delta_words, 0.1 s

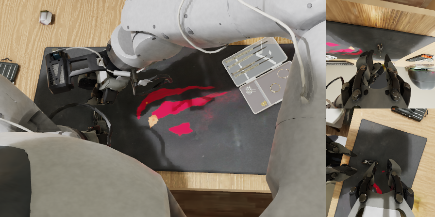R -277 787 354, -65 74 -14, -20 1 98, 29. L -273 792 269, -2 90 43, -100 0 -5, 26. Camera 849, -16 92 37, 99 17 0

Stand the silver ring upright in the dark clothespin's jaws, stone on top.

R left 3 up 12 away 12 tipaway 1 open 1 L right 0 tipaway 0 open 1
